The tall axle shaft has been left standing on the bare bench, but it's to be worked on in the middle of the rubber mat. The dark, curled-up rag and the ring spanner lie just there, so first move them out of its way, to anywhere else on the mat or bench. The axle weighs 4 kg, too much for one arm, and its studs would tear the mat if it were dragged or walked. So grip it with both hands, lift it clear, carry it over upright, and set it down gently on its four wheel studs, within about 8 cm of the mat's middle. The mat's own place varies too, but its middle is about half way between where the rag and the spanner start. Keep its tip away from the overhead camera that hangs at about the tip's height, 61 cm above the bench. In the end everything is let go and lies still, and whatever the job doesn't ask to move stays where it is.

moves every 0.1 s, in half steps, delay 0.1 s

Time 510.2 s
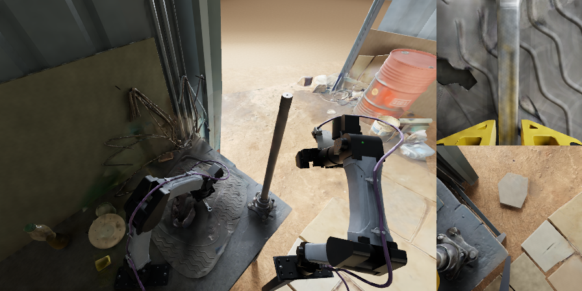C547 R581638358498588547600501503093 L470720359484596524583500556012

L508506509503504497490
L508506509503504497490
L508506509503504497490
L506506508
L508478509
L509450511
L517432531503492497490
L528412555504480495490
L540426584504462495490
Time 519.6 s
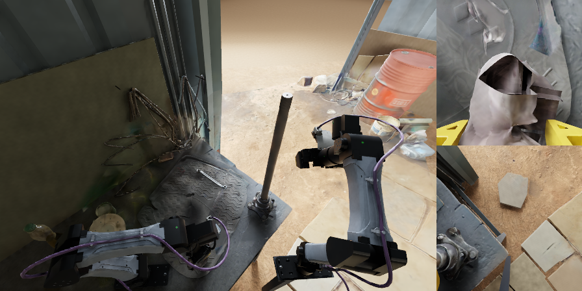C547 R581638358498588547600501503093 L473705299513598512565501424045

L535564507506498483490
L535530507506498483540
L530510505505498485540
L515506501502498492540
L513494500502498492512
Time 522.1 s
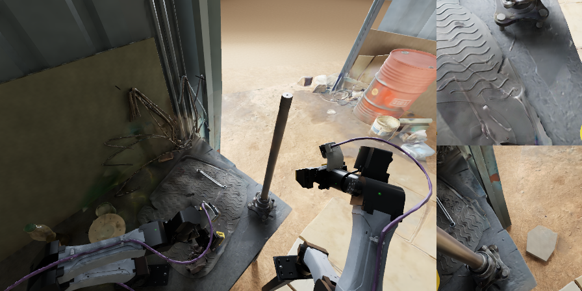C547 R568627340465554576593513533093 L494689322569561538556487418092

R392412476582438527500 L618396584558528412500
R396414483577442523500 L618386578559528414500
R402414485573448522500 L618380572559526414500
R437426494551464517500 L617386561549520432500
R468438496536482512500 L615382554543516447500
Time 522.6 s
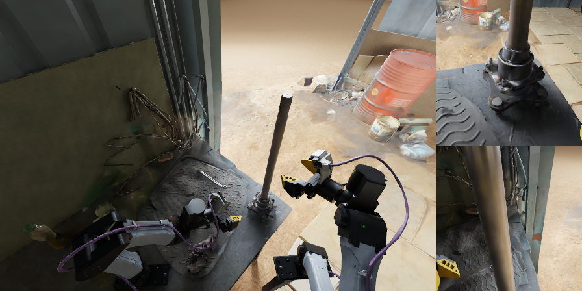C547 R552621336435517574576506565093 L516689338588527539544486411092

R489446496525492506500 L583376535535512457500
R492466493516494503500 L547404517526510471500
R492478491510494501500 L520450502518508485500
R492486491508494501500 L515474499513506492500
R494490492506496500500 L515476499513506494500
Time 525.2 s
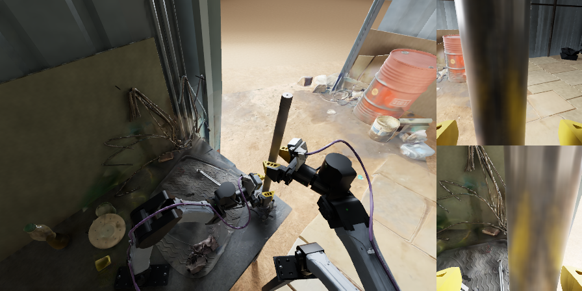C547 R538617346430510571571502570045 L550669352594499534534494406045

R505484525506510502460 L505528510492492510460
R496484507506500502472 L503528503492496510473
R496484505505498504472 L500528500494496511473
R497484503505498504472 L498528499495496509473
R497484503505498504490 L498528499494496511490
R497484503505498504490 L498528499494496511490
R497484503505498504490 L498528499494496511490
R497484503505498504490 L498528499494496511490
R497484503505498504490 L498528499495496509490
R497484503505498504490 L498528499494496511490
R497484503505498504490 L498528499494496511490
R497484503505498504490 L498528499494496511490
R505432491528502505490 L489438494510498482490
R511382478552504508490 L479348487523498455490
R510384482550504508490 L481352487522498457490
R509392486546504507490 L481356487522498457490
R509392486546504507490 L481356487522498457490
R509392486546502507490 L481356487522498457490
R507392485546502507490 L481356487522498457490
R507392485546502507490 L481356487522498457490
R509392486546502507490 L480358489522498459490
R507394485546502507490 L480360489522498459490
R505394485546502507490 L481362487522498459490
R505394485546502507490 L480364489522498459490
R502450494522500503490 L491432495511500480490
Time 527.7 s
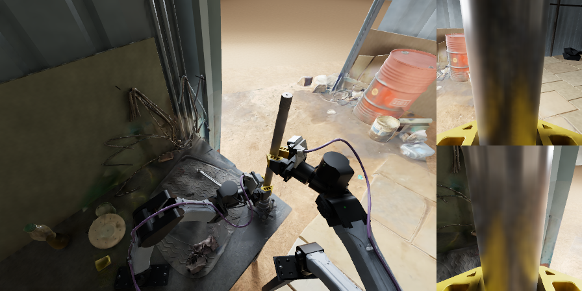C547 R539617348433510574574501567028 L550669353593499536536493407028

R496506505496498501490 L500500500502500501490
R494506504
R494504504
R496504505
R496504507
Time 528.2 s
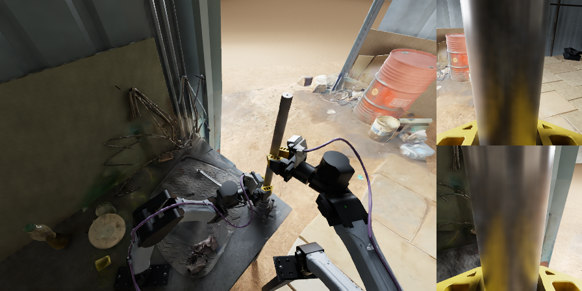C547 R539617348434511574574501567028 L550669353593499536536493407028

R496504507
R496504507
R498504508
R498504508
R501472498513500506490 L493448502509500484490
R503440490525500508490 L487398502516498470490
R503440490525500508490 L487400500516498470490
R501442490523500507490 L487402502516498470490
R499442489523498507490 L487402500516498470490
R501442490523500507490 L487402500516498470490
R501442490523500507490 L487402502516498470490
R501442490523500507490 L487402500516498470490
R503442490523500507490 L487404500516498470490
R503442490523500507490 L489404501516498471490
R499468496513500504490 L494450500509500484490
R498494499502498501490 L501494496501500498490
R500494500 L501494496
R500494500 L501492496
R497494497 L500492500
R497494497 L500492500
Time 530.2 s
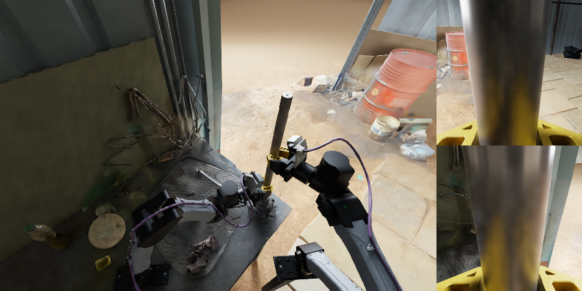C547 R539617348434511574574501567028 L550669353593501536536493407028

R498492499 L500492500
R498492499 L500492500
R498494499 L500490500
R498494499 L500490500
R502452492522500503490 L497450497513500485490
R505410485541502505490 L492410493521500475490
R508374475555502505490 L485360489531500464490
R511338466569504508490 L476310482539500452490
R514310458577504508490 L469276477545500445490
R516282451585504509490 L464240474549500438490
R516272451587504509490 L464230474549500438490
R515268448585504509490 L462226473549500438490
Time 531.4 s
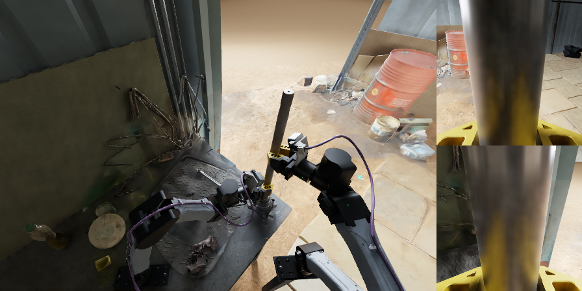C547 R539613348434511574575500567028 L550664353593501536536493407028

R514270450583504510490 L461228472547500440490
R514276452581504510490 L457232469544502441490
R515282454579506511490 L455240469544502441490
R515286454578506513490 L453244470542504442490
R509288454579506515490 L445278469541504446490
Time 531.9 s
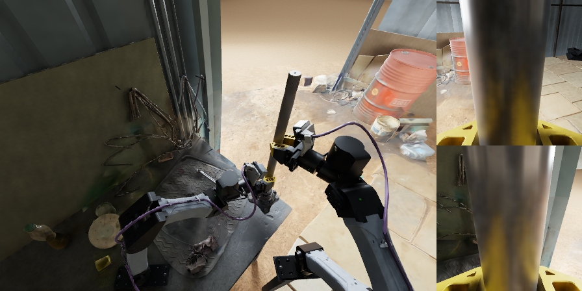C547 R539600347433509573574499568028 L549652353593500538538495407028

R505288453580506518490 L438308469537504451490
R498290455582506525490 L423306466541504446490
R494288454585508530490 L411300463547504440490
R488298458581508535490 L399310463547504440490
R485300463577508540490 L390314462549504440490
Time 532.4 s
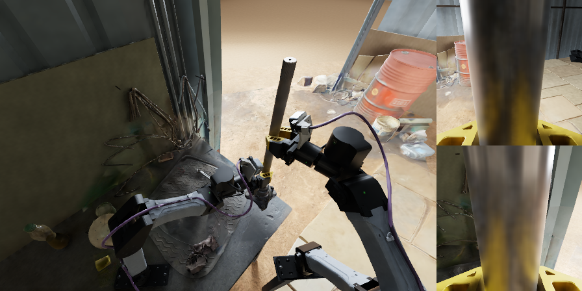C547 R532594347431508572572498569028 L543646354592499540540496408028

R481300469576508544490 L383316464551502441490
R480296470573508547490 L379316465553502440490
R476296471570510550490 L375318464555502442490
R473296472567510553490 L375322464556502445490
R470298476564510555490 L373328465557502447490
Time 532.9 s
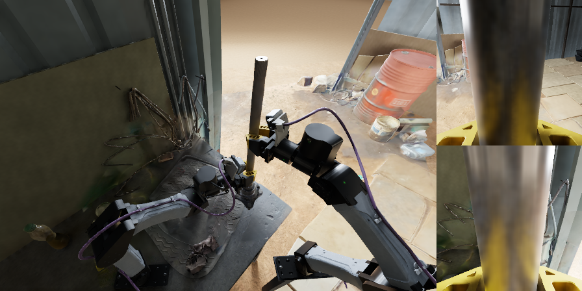C547 R517594349428509569569498572028 L527646356590500543543496410028

R468300481559508557490 L375334466556502451490
R465304484557508556490 L374338467557502453490
R464308486553508557490 L375342466558502456490
R464312486550510558490 L377346464560502458490
R466316489547510557490 L382348462561502461490
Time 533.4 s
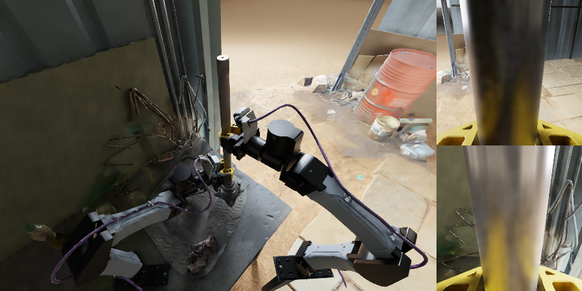C547 R496594351425508566566498575028 L506646359588499547547496412028

R465322493545510557490 L386350463562502465490
R465328497542510553490 L390354464563502468490
R465338499538510552490 L395352462566502471490
R465346499535510549490 L398352458570502472490
R471352499533510547490 L406358459573502477490
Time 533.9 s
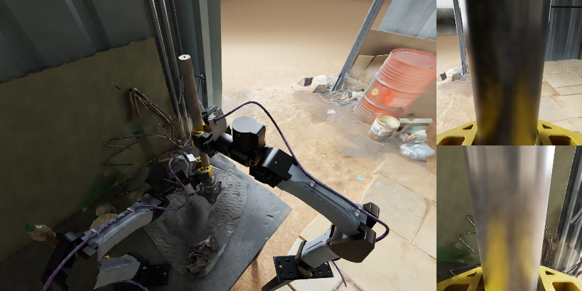C547 R476594353422508562562498578028 L486646362586499551551496414028

R475356500533512547490 L412362459574502480490
R484352499533512548490 L423378465569502482490
R490346497533512553490 L431392471565502487490
R492372499531512548490 L440412478560502490490
R493396502530512543490 L448432485555502493490
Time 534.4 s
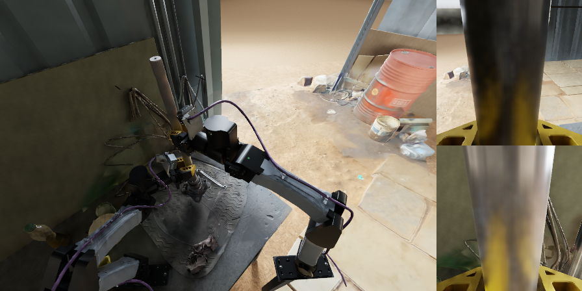C547 R462596355421508560560498580028 L471648364584499554554496416028

R511392499529512545490 L459438484555502493490
R525384495531512546490 L467440485555502493490
R555364486532514550490 L482440486555502493490
R578344479535514553490 L489442488555502493490
R582348480535514553490 L495446488555504493490
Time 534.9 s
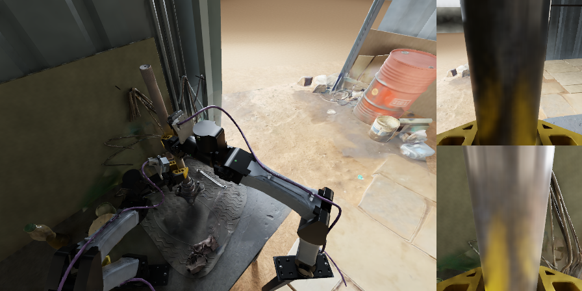C547 R456601355420509559559498580028 L465653364584499555555496416028

R584348481535514555490 L497446489555504493490
R585348477536514556490 L500448487556502495490
R583348477536514556490 L500448487554502495490
R581350476536512556490 L498450487554502495490
R581350478537514554490 L498452487554502495490
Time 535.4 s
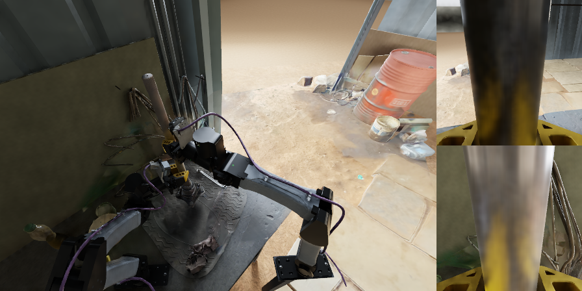C547 R456607356420509560560498580028 L465659364584499554554495416028

R581350478537514554490 L498454487554502495490
R579350477537512554490 L498454487554502495490
R578352479535512553490 L498456487552502494490
R574352480534512551490 L500456487550502495490
R572352479533512548490 L500456487544502495490
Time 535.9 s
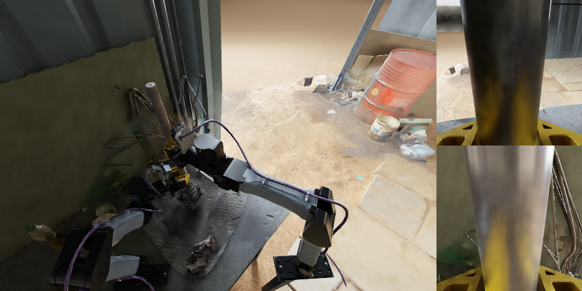C547 R455613356421509560560499580028 L465665364584499554554495416028

R569354481531512546490 L500458487539502496490
R554406490522512528490 L501486492524502497490
R536460499516512509490 L501514496509504499490
R525512506508510494490 L501542496494504500490
R516562509501510477490 L501566496479504501490
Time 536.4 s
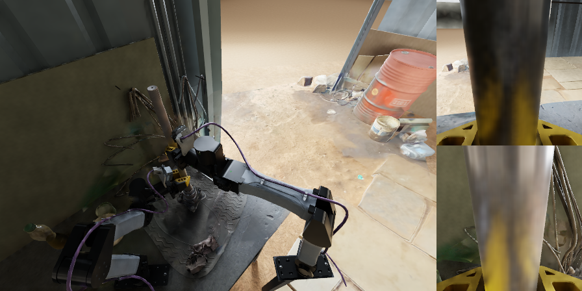C547 R456616357421511561561501579028 L465668363585501553553492415028

R512596508497508463490 L502582494470504503490
R510638509491506451490 L501602490459504503490
R510634509490506453490 L501600490459504503490
R510634509492506453490 L501600490459504503490
R510632509492506453490 L501600490459504503490
R510632509492506453490 L501600490459504503490
R510632509492506453490 L501600490459504503490
R510632509492506453490 L501600490459504503490
R510632509492506453490 L501598490459504503490
R510630508492506453490 L501598490461504502490
R510628508491506455490 L501596490461504502490
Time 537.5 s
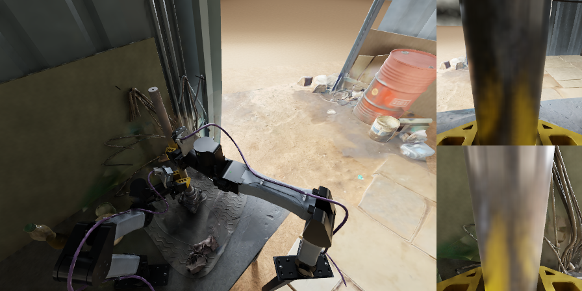C547 R456616357422511561561500579028 L465668363585502552552492415028

R508626507490504455490 L501596492459504503490
R508626509488504454490 L501596492459502503490
R506626506488504454490 L500596494459502503490
R506624506488504454490 L500596494459502503490
R506624508488504454490 L500594494459502503490
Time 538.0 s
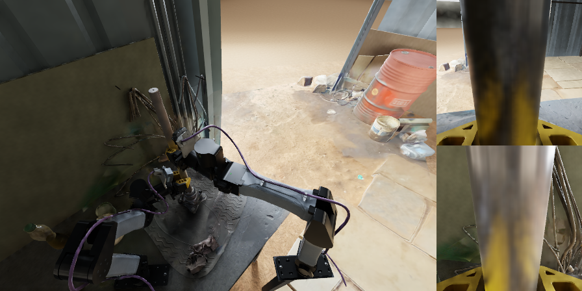C547 R456617356422510561562499579028 L466668362586500552552492415028

R506624508486504453490 L500594494458502505490
R506624508486504453490 L500594494458502505490
R506624508486504453490 L500594494458502505490
R504560495485500481540 L500612487453502508540
R502492482485496508540 L499630479450502511540
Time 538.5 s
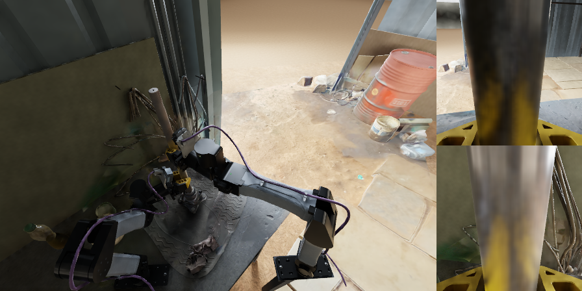C547 R456617356422510562562497578034 L466669362586500552551492415035

R503490478482494511540 L497626478450502511540
R504474476479492518527 L492606479457502509529
R517472468480492517523 L478578478465502505523
R531470457480492517510 L463568471468502502510
R553466440482492517500 L445558457471504499500
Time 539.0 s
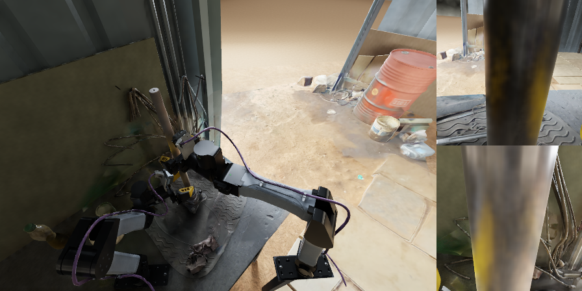C547 R457621357424513564564494577092 L462676362585506553553485417093

R568456425483492520500 L438544444475506494500
R575452417483490520500 L439536434477508493500
R574456421483490520500 L449532429480510491500
R560470433482490517500 L467532433480514491500
R545486445481492515500 L479536441478514491500
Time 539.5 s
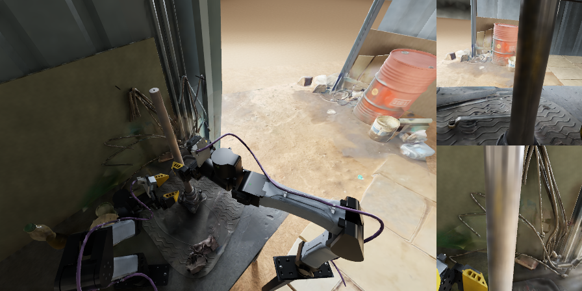C547 R471616347424510564564494577092 L447674354583503556556487418093

R524494459479490512500 L495540456475514492500
R511498468480490510500 L504542468475512492500
R505494472479490512500 L509542478475510494500
R505492472479490512500 L506544483473506493500
R505490472479490512500 L505546485471504493500
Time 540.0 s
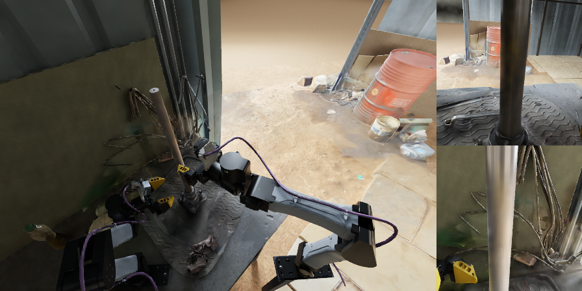C547 R474617345424510565564494576092 L446673350585502552552488415093

R505488472479490512500 L504546487471502493500
R504488474481490513500 L503546490471502493500
R500492479482492511500 L502536494475500494500
R496496486484492510500 L501526498480500496500
R492500491487494506500 L499522497485500495500
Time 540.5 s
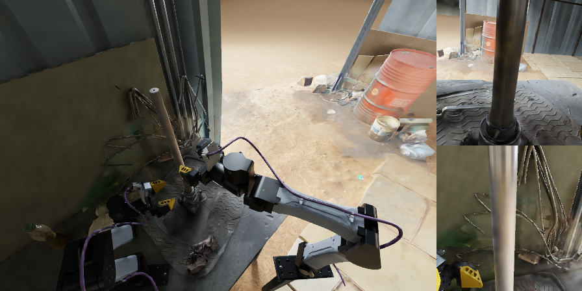C547 R475615343423511563563500578092 L447677348586504551551480416093

R494498494492496506500 L498516499490500497500
R496494499496498505500 L500510500492500498500
R498490499 L501506503
R499490502
R499492502
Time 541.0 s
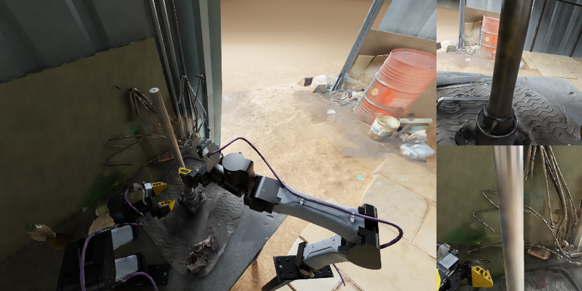C547 R475616342421512560561505579092 L447679348586506551550476417093

R499494502
R499498502
hold
hold
hold
L499496502
L499496502
L499496502
L499496502
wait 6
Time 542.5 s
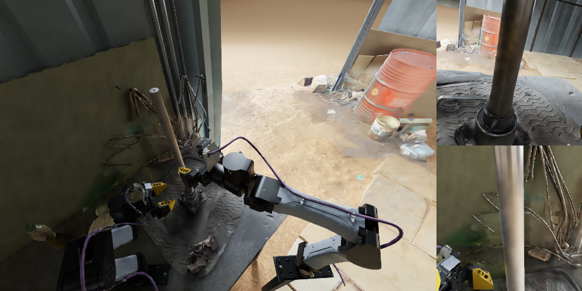C547 R475615342421511560561505579092 L447680348586506551550475417093

hold
hold
hold
hold
hold
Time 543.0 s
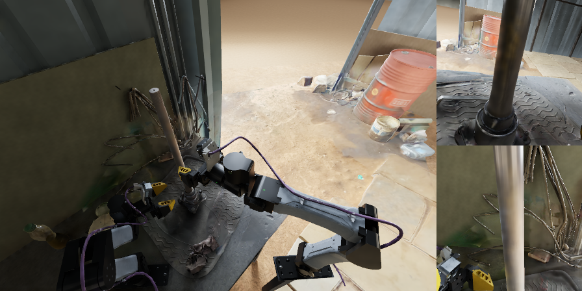C547 R475615342421511561561505579092 L447679348586506551550475417093

done
